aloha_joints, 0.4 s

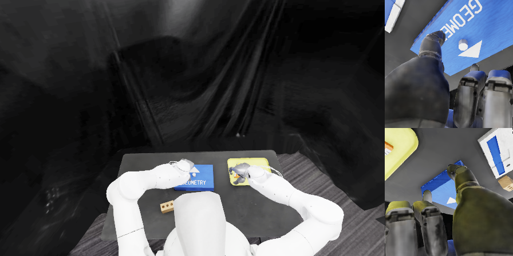R joints 86 -65 -15 98 -94 8 -7, 472 -237 137, 2 16 -99, -100 -9 -3, 46, tips -49 -69 201, -47 -124 200, -22 -77 99, -3 -78 93, 16 -85 82. L joints 115 -16 -49 88 -58 3 -28, 517 47 148, 1 11 -99, 100 -10 0, 67, tips -58 55 200, -58 133 199, -28 75 100, -8 77 94, 9 86 86. Camera -46 25 1231, 66 -2 -75, -7 -100 -3
[2.008, -0.277, -0.856, 1.531, -1.007, 0.048, -0.491, 0.70, -0.058, 0.055, 0.200, -0.058, 0.133, 0.199, -0.028, 0.075, 0.100, -0.008, 0.077, 0.094, 0.009, 0.086, 0.086, 1.500, -1.136, -0.263, 1.714, -1.647, 0.146, -0.126, 0.48, -0.049, -0.069, 0.201, -0.047, -0.124, 0.200, -0.022, -0.077, 0.099, -0.003, -0.078, 0.093, 0.016, -0.085, 0.082]

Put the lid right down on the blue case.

done
